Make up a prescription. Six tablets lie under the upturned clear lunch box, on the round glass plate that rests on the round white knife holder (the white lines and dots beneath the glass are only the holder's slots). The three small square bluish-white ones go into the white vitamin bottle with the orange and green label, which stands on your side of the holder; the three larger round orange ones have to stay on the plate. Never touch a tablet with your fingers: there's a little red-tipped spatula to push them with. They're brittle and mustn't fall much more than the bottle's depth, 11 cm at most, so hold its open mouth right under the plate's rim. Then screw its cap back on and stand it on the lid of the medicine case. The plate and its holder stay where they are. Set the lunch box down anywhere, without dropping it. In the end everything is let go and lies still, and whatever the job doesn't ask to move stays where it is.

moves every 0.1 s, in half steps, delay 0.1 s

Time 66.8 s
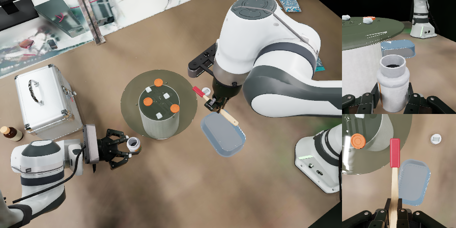C566 R534654321505600493575501566013e639557281 L470690303591536521523500403045e410569218

R431488488496508493490
R427488488494508494490
R423488488494508494490
R413488480494510494490 L500500496
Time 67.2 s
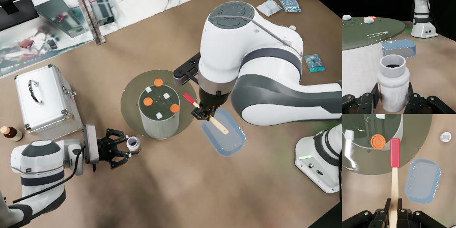C566 R526653314507599492576500565013e634556288 L470690303591536521523500403045e410569218

R428490490495508496490 L500498496
R429504491495508496490 L500498496
R436516499495508496490 L500498496
R439524497495508496490 L500498496
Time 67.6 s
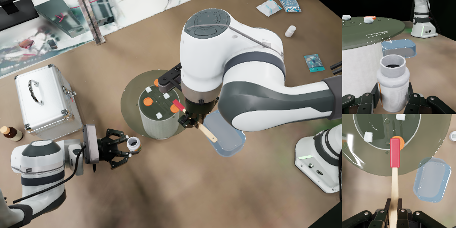C566 R518653309509599491577499564013e628556298 L470690303591536521523500403045e410569218

R444520499495508498490 L500498496
R453524506496506500490 L500498496
R460526515498506501490 L500498496
R466526521501506502490 L500498496
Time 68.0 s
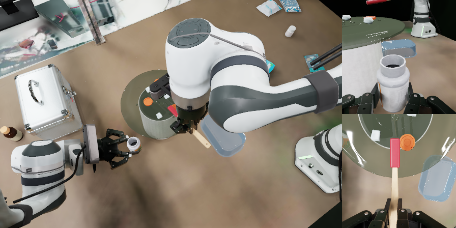C566 R515656306511599489577499563013e623556306 L470690303591536521523500403045e410569218

R469526522502506503490 L498498497
R470518521502506503490
R471518523503506505490
R473520522503506505490 L499496498
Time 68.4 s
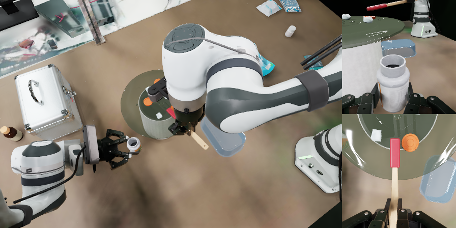C566 R514659305512599488577499563013e621557309 L470690303591536521523500403045e410569218

R474524523503506505490 L502496499
R476528523504506503490 L502496499
R477524524504506503490 L502496499
R476518523502506503490 L499496498
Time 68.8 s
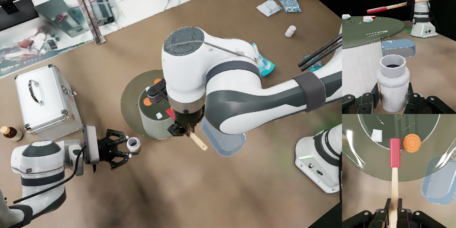C566 R513661305511599488577499563013e621558310 L470690303591536521523500403045e410569218

R477514524502506503490
R478512526503506505490
R478510526505506504490
R478510526505506504490
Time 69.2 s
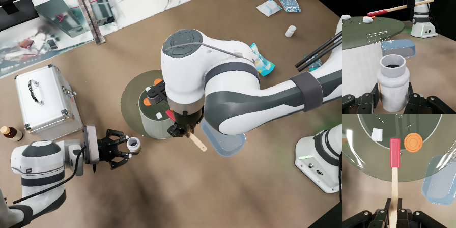C566 R513662305511599488577499563013e620558310 L470690303591536521523500403045e411569218

R478510526504506503490
R478510526504506503490
R478510526504506503490
R478508526502506503490
R478508526502506503490
R480506522502504503490
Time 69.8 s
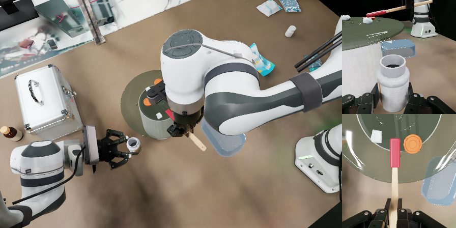C566 R513662305511599488578499563013e620558311 L470689303591537521523500403045e411569217

R481504520
R483504519
R483502519
R483502519
R483502519
R483502519
R483502519
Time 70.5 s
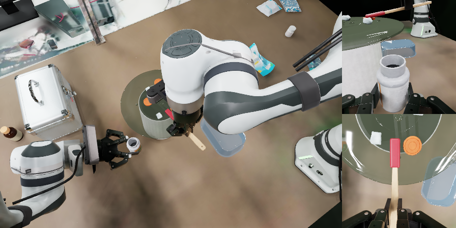C566 R512663306511599489578499563013e619558312 L470689303591537521523500403045e411569217

R484502513
R489502509
R492502502
R496500500
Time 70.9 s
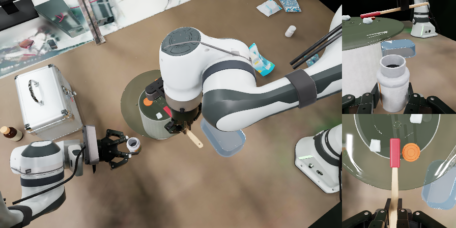C566 R511663308510599489579499562013e619558313 L470689303591537521523500403045e411569217

hold
hold
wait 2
R494500497 L508498510
R491504491 L516496521
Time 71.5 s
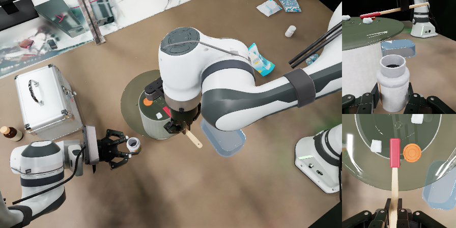C566 R510663308509599489579499562013e618559313 L470689303591537521523500403045e411569217

R485506485 L522494527
R481508483 L527492536500502500490
R475508480 L526492534
R472506479 L524494530
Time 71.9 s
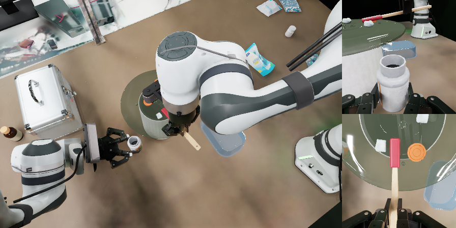C566 R508664306509599490579499562013e616560315 L471688305591536521522501403045e411569217

R469504476 L518500524
R467502477 L515506519
R469502476 L511508517
R469500476 L510508515
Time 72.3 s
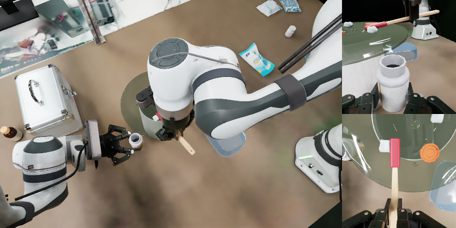C566 R503664302508599490579499561013e613562318 L472687306591536521522501403045e411569217

R471500477 L512508514
R473500476 L512508514
R477498479 L512508514
R480496481 L512508514
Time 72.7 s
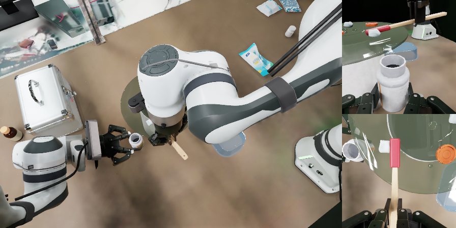C566 R498665299508599490579500561013e608564320 L472687306591536521522501403045e411569217

R485496485 L512508514
R492496490 L510508515
R493496492 L509508511
R495496491 L505510509
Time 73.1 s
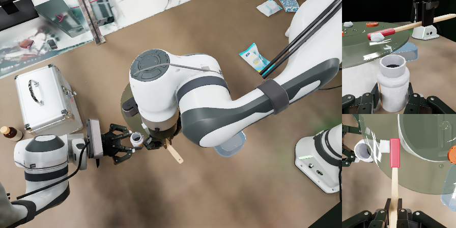C566 R495665297508599489579501561013e605566321 L473687307591537521522500403045e412569218

R494496490 L500508504
R493496488 L499508503
R498496492 L499506503
R500496496 L499506503
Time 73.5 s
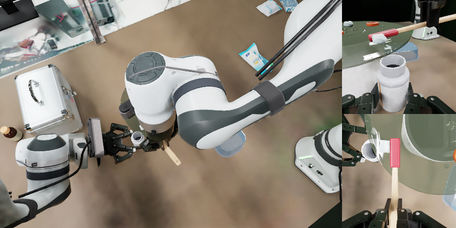C566 R494665295508599489579501561013e604567322 L473687307591537521522500403045e412569218

R504496500 L499506503
R507496501 L499506503
R507496501 L499506503
R509496500 L499504503
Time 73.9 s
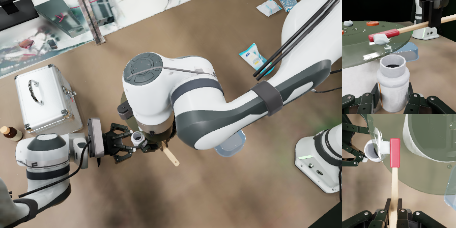C566 R493665295508599489579501561013e603568322 L473687307591537521522500403045e412569219

R509496500
R509496500
R509496500
R509496500
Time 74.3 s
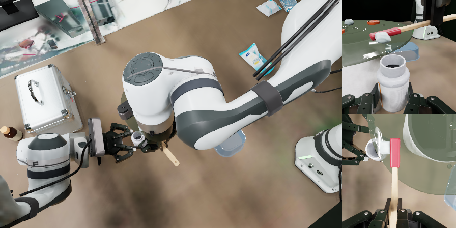C566 R493665295508599489579500561013e603568322 L474688308591536521522500403045e412570219

R507496501
R504496500
hold
hold
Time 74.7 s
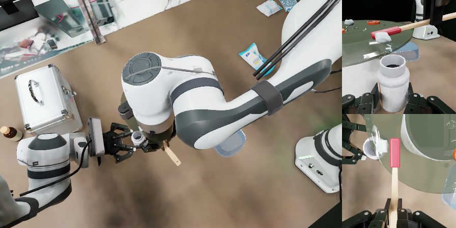C566 R494665295510599489579499561013e603568322 L474688308591536521522500403045e412570219

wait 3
L495500496
L493500495
L493500495
L493500495
R495500496 L493500495
R492500493 L493500495
R488500491 L495500496
R485500490 L497500495
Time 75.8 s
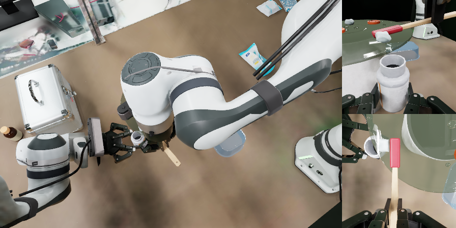C566 R494665295509599489579499562013e603568322 L473688308591537521522500403045e411570219

R483500491499502498490 L500498496
R482502492 L500498496
R480502493 L500498496
R478504494 L500498496
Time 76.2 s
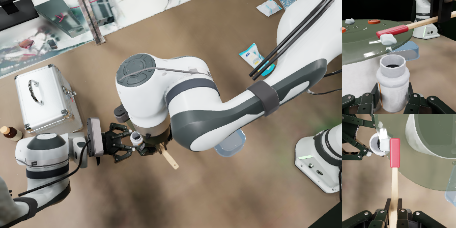C566 R492664292510599487579500562013e600570322 L473688308591537521522500402045e411570219

R479504496 L500498496
R479504496 L500498496
R486504499 L501498497
R490502503 L501498497
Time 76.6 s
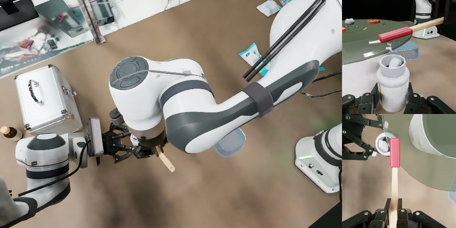C566 R489664290510599487579500562013e598571323 L473688308591537521522500402045e411570219

R494502506 L501498497
R496502509 L501498497
R507484517 L501498497
R515464524
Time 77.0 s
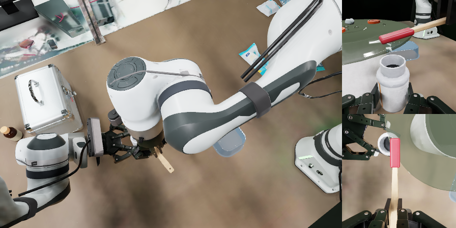C566 R489664290510599487579500562013e598572323 L473688308591537521522500402045e411570219

R534458545503498501490
R551454563502496499490
R553462555
R563476561500494500490
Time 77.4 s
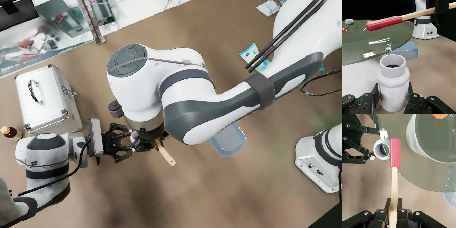C566 R491659297511599487578500562013e601570323 L473688308591536520522500402045e411570219

R572488563500492500490
R570496557500492500490
R573498565502492499490
R575498568500490500490
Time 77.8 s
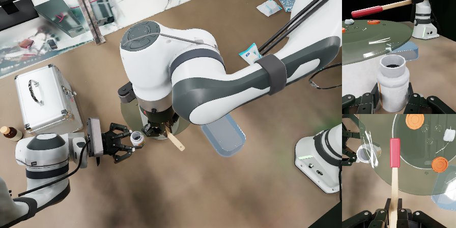C566 R498657306513598487575499566013e607566323 L473688308591536520522500402045e411570219

R568498561501492502490
R571496566501492502490
R573496569501492502490
R566496562501492502490
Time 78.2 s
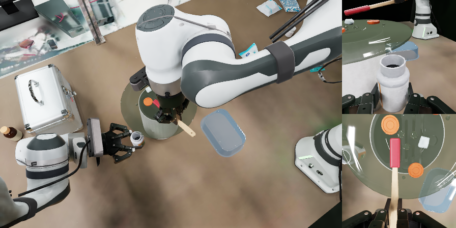C566 R506657316514598486572499570013e613563321 L473688308591536520522500402045e411570219

R564498563501494502490
R562498557503494501490
R559498552503494501490
R553498546
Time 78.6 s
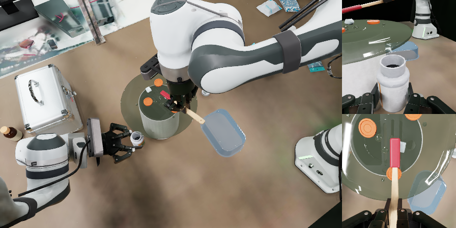C566 R512657325515598486569499573013e617560319 L473688308591536520522500402045e411570219

R545506537502498503490
R538512527
R531516519502498503490
R525516516
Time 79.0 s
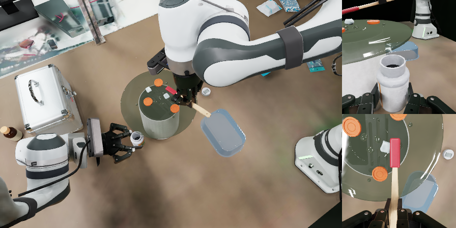C566 R516659329517598487567499574013e619559318 L473688308591536520522500402045e411570219

R518516513
R513518511503502505490
R510518510503502505490
R509518509503502505490
